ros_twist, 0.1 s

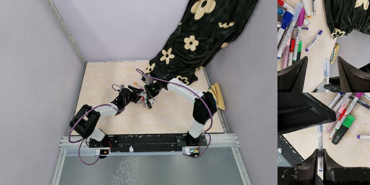R 275 -17 135, 8 56 -83, 65 -66 -38, 11. L 326 36 111, 75 -50 -43, 32 -30 90, 62. Camera -159 27 963, 50 2 -87, -1 -100 -3

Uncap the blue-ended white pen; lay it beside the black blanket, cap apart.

right_twist: {linear: {x: 0.000, y: 0.000, z: 0.000}, angular: {x: 0.00, y: 0.00, z: 0.00}}
right_gripper: {position: 0.000}
left_twist: {linear: {x: 0.001, y: -0.002, z: 0.004}, angular: {x: -0.02, y: -0.03, z: 0.00}}
left_gripper: {position: 0.062}
